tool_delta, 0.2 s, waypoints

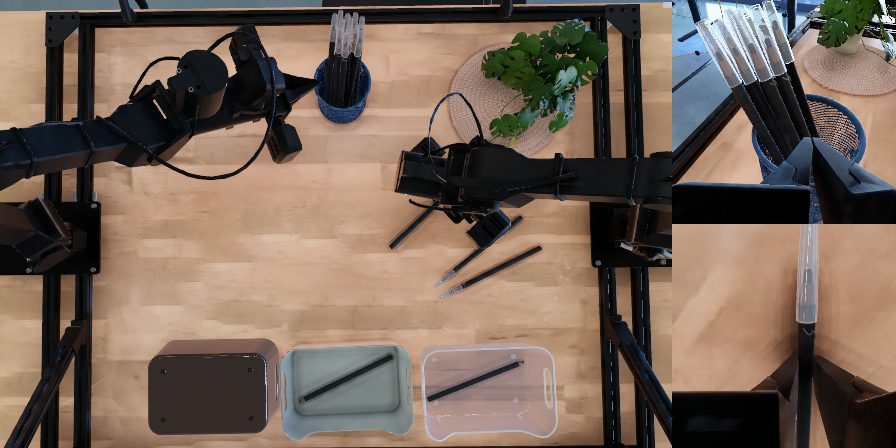R 175 846 81, -1 100 1, 68 1 -73, 7. L -42 727 233, 85 40 34, 37 0 -93, 0. Camera 859, -1 100 4, 100 1 0

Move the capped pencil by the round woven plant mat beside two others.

R496505478500500491493 L500500500500500500500
